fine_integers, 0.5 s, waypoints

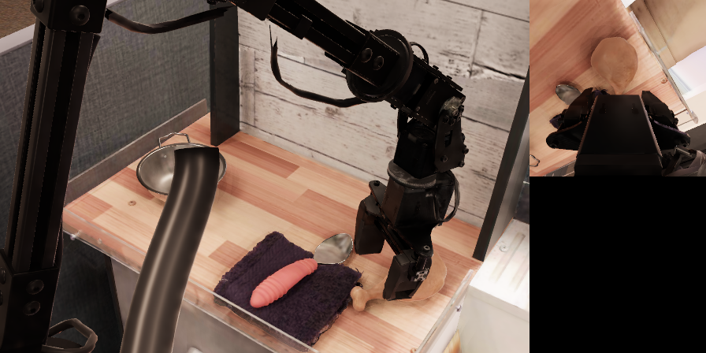R 294 -89 46, -11 7 -99, -58 -82 0, 51. Camera -101 -259 453, 64 48 -60, 61 -80 0
29353,-8906,4576,-29560,9409,1896,5120

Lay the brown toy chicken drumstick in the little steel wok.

29163,-8862,2711,-29586,9347,2376,5120
